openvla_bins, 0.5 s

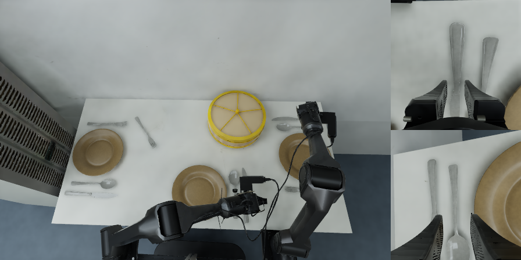R 477 -28 964, 45 15 88, -6 99 -14, 25. L 203 282 925, 17 26 95, -99 4 16, 26. Camera 990, -2 -43 -90

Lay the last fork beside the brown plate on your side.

128 128 128 128 128 128 64 95 90 119 138 136 192 66
